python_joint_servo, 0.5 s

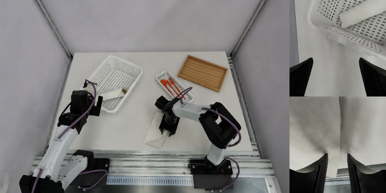R joints 42 104 58 -46 -2 63, 178 -93 16, -4 2 -100, -35 -94 -1, 35. L joints -8 53 40 -29 -15 11, 273 318 167, 75 14 -64, -7 -95 -30, 85. Camera -129 -3 983, 48 3 -87, 2 -100 -3
right.servo_j([0.728, 1.807, 1.010, -0.799, -0.040, 1.094])
right.gripper.move(0.035)
left.servo_j([-0.147, 0.925, 0.705, -0.505, -0.264, 0.196])
left.gripper.move(0.085)

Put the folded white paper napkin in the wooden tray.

right.servo_j([0.731, 1.801, 1.019, -0.802, -0.041, 1.098])
right.gripper.move(0.000)
